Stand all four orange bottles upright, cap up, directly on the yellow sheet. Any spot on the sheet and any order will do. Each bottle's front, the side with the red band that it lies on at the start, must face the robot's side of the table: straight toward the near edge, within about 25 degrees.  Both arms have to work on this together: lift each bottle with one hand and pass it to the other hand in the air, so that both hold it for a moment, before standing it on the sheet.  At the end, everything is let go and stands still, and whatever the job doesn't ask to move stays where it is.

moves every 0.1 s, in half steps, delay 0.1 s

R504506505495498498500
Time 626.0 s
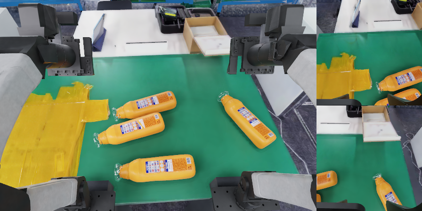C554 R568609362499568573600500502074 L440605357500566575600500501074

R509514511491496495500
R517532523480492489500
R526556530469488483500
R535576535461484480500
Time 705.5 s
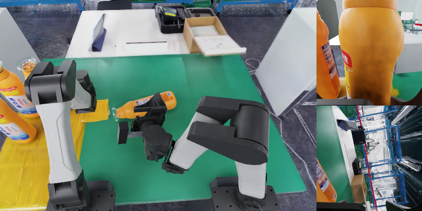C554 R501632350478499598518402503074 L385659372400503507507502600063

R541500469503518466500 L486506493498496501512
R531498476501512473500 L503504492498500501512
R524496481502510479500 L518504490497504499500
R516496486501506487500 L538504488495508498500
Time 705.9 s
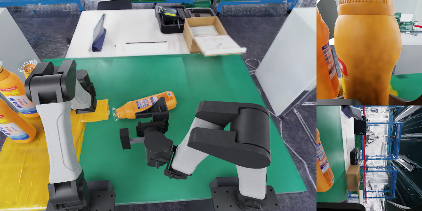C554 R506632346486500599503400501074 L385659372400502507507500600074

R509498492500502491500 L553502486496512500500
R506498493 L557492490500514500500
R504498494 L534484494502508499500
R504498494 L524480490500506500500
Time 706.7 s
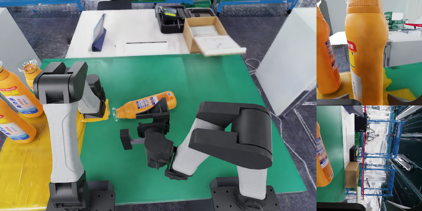C554 R508631345488500599499400500074 L396660371401503516516502599074

R502500495 L511486491
R502500495 L511484491500502500500
R502500495 L511482491500504500500
R502498495 L516482491
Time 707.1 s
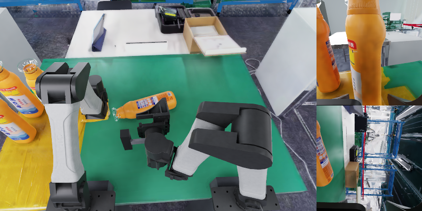C554 R508631345488501599499400500074 L399660371402503518518503598074

R500498496 L512484493
L506484493
L500486491
L499486492
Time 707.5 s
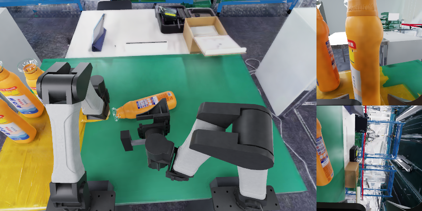C554 R508631345488501599498400500074 L400660371402503520520503598074

L499486492
L499486492
L499486492
L499486492
L499488494
L498494496
hold
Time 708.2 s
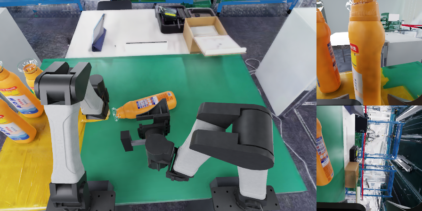C554 R508631345488501599498400500074 L400658370402502519520502598074

L498502496
hold
L498502496
hold
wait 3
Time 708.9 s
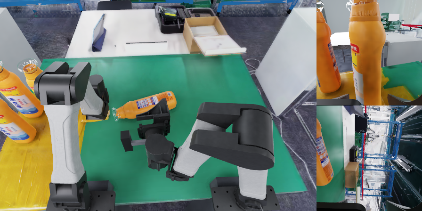C554 R508631345487501599498400500074 L400658370402502519520503598074

hold
L506494504501502497500
L512490508
L525482526510510493500
L536480543515516489500
L548482564520524480500
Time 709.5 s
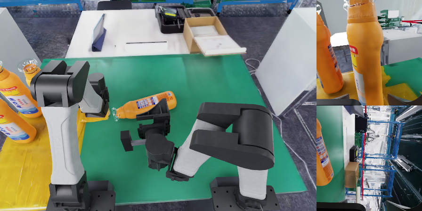C554 R508631345487501599498400500074 L402657370402506521522510597074

L555482585529530472500
L560484598538532462500
L567488602541532454500
L571494593538530448500
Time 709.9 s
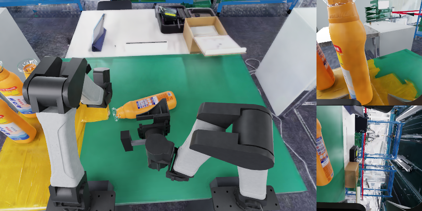C554 R508631345487501599498400500074 L408657376406517531533508594074

L575500585537526445500
L578502573533520440500
L580502563529516437500
L583500555527512436500
